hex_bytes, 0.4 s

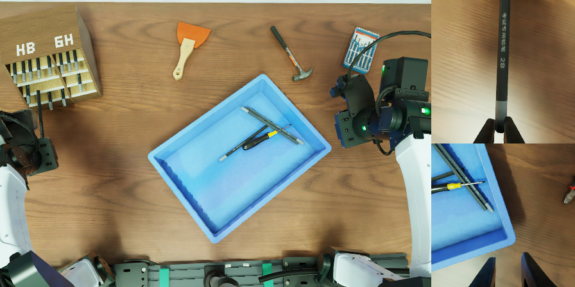R 289 687 274, -12 94 31, 95 1 31, 17. L -354 773 228, -11 92 38, 96 0 27, 7. Camera 885, 3 95 32, 100 -3 0

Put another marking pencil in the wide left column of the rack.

800800800800800800D328837F587F8307A77B8FFF
